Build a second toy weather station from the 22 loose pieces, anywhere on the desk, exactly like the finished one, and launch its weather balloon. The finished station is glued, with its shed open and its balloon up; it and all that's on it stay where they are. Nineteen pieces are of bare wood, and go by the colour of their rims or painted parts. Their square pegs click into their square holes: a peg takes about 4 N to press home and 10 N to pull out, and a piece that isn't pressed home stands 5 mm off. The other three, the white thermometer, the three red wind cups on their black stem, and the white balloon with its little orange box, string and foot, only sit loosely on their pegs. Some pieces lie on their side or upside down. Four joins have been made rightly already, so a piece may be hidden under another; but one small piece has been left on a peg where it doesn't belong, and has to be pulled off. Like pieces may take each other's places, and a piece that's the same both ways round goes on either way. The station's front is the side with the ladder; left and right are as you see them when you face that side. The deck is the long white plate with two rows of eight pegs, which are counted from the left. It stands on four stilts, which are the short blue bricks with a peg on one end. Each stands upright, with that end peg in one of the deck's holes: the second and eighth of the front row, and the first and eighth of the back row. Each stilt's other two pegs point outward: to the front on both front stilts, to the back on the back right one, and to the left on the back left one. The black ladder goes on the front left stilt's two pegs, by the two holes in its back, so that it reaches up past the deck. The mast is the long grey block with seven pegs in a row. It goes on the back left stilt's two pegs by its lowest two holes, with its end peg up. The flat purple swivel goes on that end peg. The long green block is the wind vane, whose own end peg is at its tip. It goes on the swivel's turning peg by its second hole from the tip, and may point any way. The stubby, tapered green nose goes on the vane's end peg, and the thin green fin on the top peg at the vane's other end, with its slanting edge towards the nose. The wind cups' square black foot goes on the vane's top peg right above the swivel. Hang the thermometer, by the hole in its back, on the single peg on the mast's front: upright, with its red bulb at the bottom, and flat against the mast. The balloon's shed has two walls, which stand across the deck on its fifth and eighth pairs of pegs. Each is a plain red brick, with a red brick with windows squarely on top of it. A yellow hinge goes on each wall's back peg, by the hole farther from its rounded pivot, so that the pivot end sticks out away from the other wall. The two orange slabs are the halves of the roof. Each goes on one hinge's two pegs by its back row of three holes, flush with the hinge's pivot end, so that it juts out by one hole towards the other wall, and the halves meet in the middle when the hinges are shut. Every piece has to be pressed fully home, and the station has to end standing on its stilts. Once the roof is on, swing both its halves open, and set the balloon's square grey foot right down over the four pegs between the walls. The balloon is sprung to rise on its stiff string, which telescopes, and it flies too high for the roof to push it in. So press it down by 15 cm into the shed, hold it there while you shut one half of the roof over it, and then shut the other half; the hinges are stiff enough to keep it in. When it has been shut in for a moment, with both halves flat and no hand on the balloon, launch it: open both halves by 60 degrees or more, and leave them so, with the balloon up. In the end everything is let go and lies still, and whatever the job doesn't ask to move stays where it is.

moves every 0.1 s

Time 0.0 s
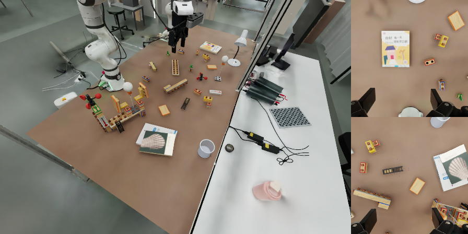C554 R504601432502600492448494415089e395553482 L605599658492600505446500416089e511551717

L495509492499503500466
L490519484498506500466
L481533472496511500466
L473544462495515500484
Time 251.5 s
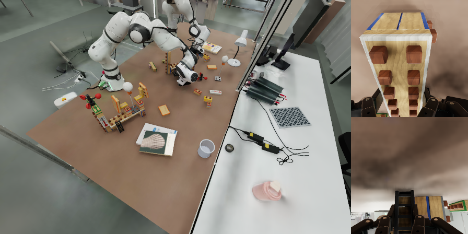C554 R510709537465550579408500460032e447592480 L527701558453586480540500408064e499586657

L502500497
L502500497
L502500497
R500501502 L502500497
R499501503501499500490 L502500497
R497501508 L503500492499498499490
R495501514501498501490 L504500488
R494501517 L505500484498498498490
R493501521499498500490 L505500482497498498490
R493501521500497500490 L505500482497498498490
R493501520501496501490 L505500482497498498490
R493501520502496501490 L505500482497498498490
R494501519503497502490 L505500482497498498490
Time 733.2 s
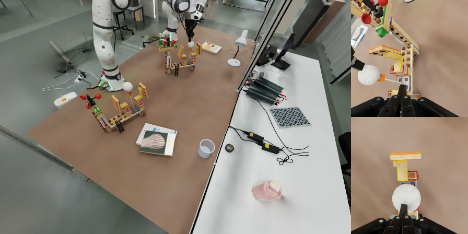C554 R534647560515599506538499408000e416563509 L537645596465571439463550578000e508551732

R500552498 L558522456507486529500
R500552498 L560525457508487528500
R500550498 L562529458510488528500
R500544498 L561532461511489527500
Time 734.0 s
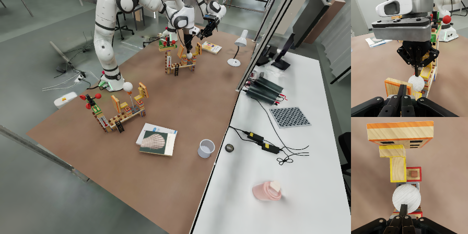C554 R534671560515599505538499408000e421567511 L561648577441544432429511569000e516560690

R500514497 L511542471512497509500
R500510497 L504537479510498504500
R500507497 L503530488509499502500
R500505497 L507525496509498501500
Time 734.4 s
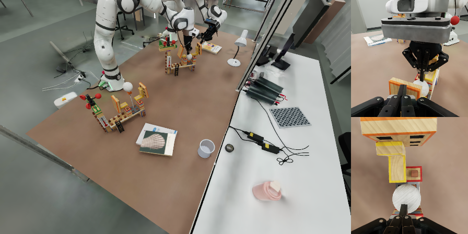C554 R534674560515599506538499408000e422567511 L560652571439543433428506570000e518565682

R500504497 L511523499509498501500
R500504497 L511523500508498500500
R499503497 L511524501508498500500
R499503498 L511524501508498500500
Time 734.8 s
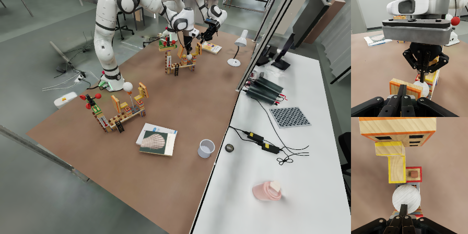C554 R534674560516599506538500408000e422567511 L560652571439543433428506569000e518565682

R499503498 L511524501508498500500
R499503498 L511524501508498500500
R499503497 L511524501508498500500
R499503498 L511524501508498500500
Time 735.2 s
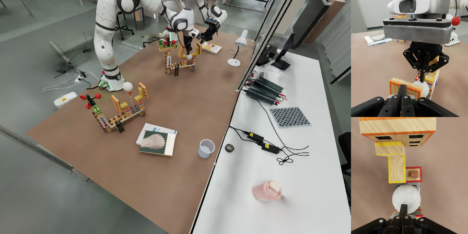C554 R534674560516599506538500408000e422567511 L561652571439543433428504569000e519565682

R499503498 L510523501508499500500
R499503498 L508519500506500499500
R499503498 L505513500504500499500
R499503498 L503507501503501499500
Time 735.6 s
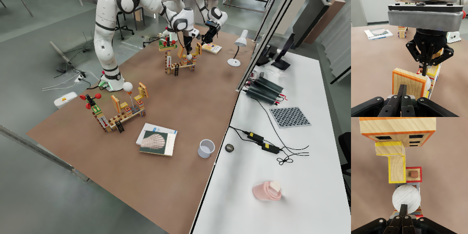C554 R534674560516598506538500408000e422567510 L563657571440545434427501568000e519567679

R499503498 L502504502
R499503498 L502502503
R499503498 L501503503
R499503498 L501503503
R499503498 L500503503
R499503498 L500503503
R499503498 L500503503
R499503498 L500503503
R499503498 L500503503
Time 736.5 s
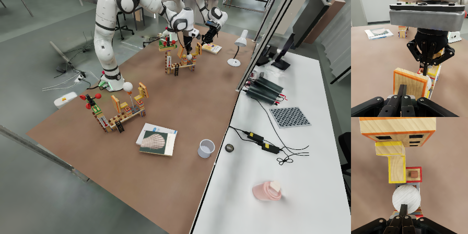C554 R534674560516598506538500408000e422567510 L563657570440545434427501568000e520567679

R499503498 L500503503
R499503498 L500503503
R499503498 L500503502
R499503498 L500502502
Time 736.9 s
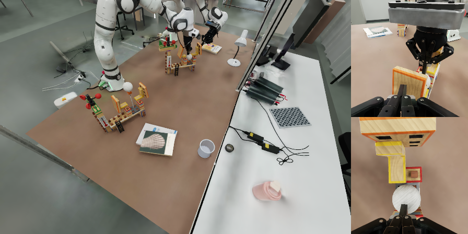C554 R534674560516598506538500408000e422567510 L563658571439547436427500569000e520567679

R499503498
R499503498
R499503498
R499503498
R499503498
R499503498 L486497494
R499503498 L473494488
R499503498 L473494488
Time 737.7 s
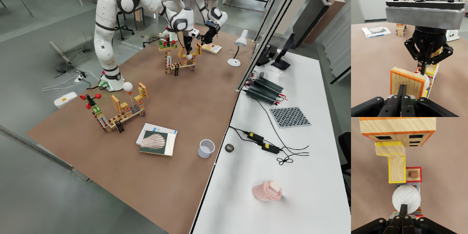C554 R534674560516598506538500408000e422567510 L561658570439547437428500569000e519567679

R499503498 L469491486
R499503498 L468488486
R499503498 L467491488
R499503498 L466495490499497500500
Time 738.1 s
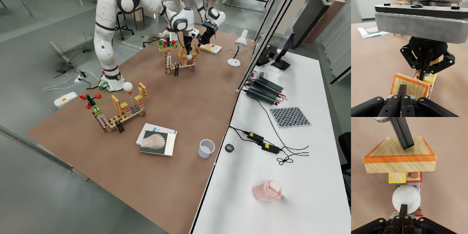C554 R534674560516598506538500408000e422567510 L554657565438549438429500570000e516567678

R499503498 L467503494499497501500
R499503498 L468508496498497501500
R499503498 L471512498498497502500
R499503498 L475515500497496502500
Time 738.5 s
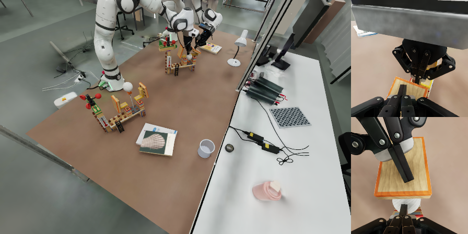C554 R534674560516598506538500408000e422567510 L547661563438550439429498571000e514566678

R499503498 L479520501496496501500
R499503498 L482524502496497500500
R499503498 L487523502496497500500
R499503498 L491520501497497500500
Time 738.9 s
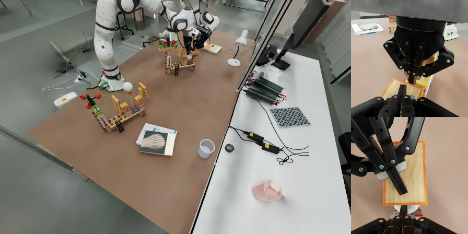C554 R534674560516598506538500408000e422567510 L543667563438549438429498570000e514567677

R499503498 L495514500497497500500
R499503498 L496511500497497499500
R499503498 L496511500497498499500
R499503498 L496511500497498499500
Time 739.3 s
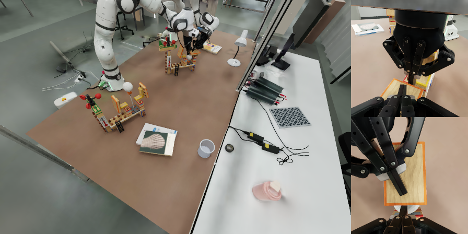C554 R535674560516598506538500408000e422567510 L543667563438548438429498570000e514567677

R499503498 L496511500497497499500
R499503498 L496510500498497499500
R499503498 L496502500498497499500
R499503498 L496494500498497499500
R499503498 L496488500498497499500
R499503498 L496481501498498499500
R499503498 L495481501498498500500
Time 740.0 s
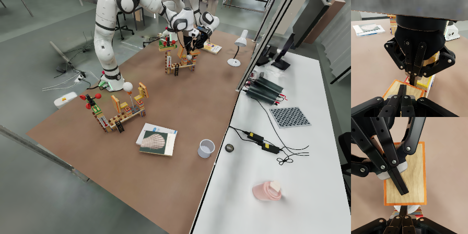C554 R534674560516598506538500408000e422567510 L543666562439548437428499570000e513567677

R499503498 L494484502
R499503498 L494490503
R499503498 L494494504
R499503498 L494495504
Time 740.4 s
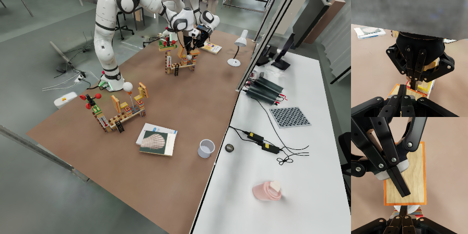C554 R534674560516598506538500408000e422567510 L543663562439547437428500569000e513566678

R499503498 L494495504
R499503498 L494495504
R499503498 L494495504
R499503498 L494495504
R499503498 L494496504
R499503498 L493497504
R499503498 L494499505
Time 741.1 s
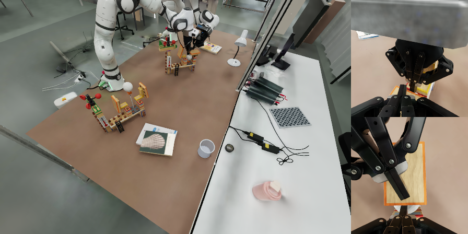C554 R534674560516598506538500408000e422567510 L542662562439547436427500569000e513565679

R499503498 L496500504
R499503498 L498501503
R499503498 L498501503
R499503498 L498501502
R499503498 L498501502
R499503498 L498500502
R499503498 L498500502
R499503498 L498500502
R499503498 L498500502
R499503498 L498500502
R499503498 L498500502
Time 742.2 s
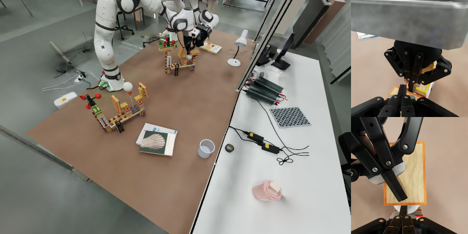C554 R534674560516598506538500408000e422567510 L542662563440547436427500569000e513565680

R499503498 L498500502
R499503498
R499503498
R499503498
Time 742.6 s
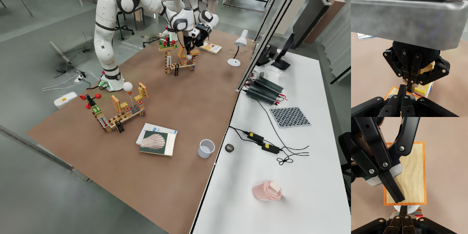C554 R534674560516598506538500408000e422567510 L541662563440547436427500568000e512564681

R499503498
R499503498
R499501498 L505494505
R499499498 L510487510
R499496498 L519483520501500498500
R499494498 L526480529502499497500
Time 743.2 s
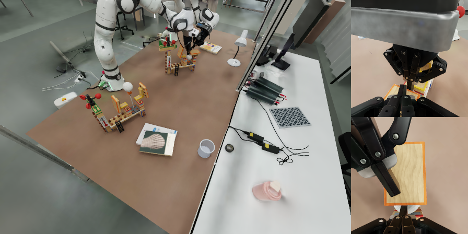C554 R535674560516598506538500408000e422567510 L544660566440549437428501569000e513563683

R499490498 L535484542505499495500
R499487498 L540489551507498493500
R498476498 L545497559509498492500
R498466499 L546503562510498491500
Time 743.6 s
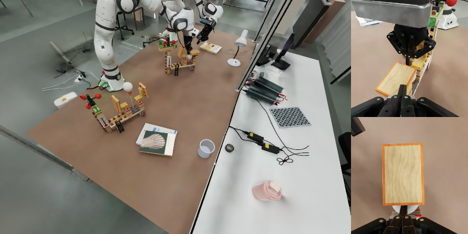C554 R535672560517598506538499408000e421566510 L556658581446560441427502569000e514559691

R497457499 L546513562510498490500
R496452500 L545521560510498489500
R494444499500500503500 L542528556510498489500
R491439498499500505500 L539533553510499489500
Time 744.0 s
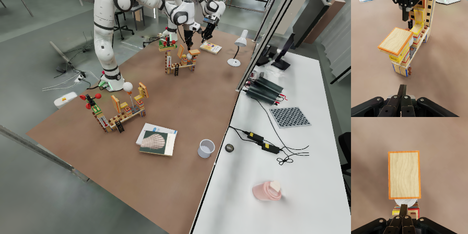C554 R534661559516598506538500408000e418564508 L570665600455573448426503568000e515556697

R485428494497500509500 L535532546509500491500
R479419492496500512500 L531530541508500491500
R470420487494500517500 L527525533506501493500
R463426484492500521500 L524522527505501494500
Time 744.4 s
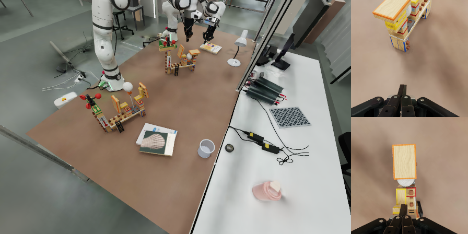C554 R527640555503600501538500407000e416562507 L578673612462581455426503567000e516556699

R462472484492500522500 L517515517503501496500
R466516486492500521500 L512510510502501497500
R474549491493500518500 L509507505
R479561493494500516500 L507505503
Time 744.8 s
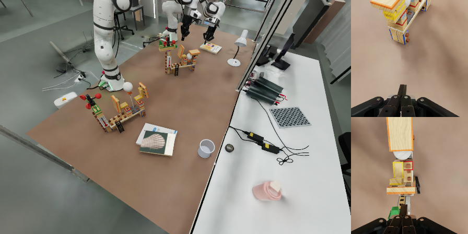C554 R517642549484598493538499407000e419564507 L580675615465583456426504567000e517556699

R482553496496500511500 L507505502
R484539498498500507500 L507504502
R489518500 L506504502
R492502502 L507504502
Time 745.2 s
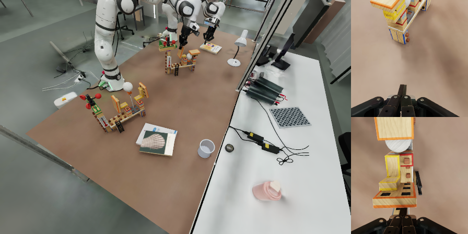C554 R513656548476597490538500407000e423567509 L580675615465583456426504567000e517556699

R505494510 L506504502
R517493518 L506504502
R523495524 L506504502
R526499526 L506504502
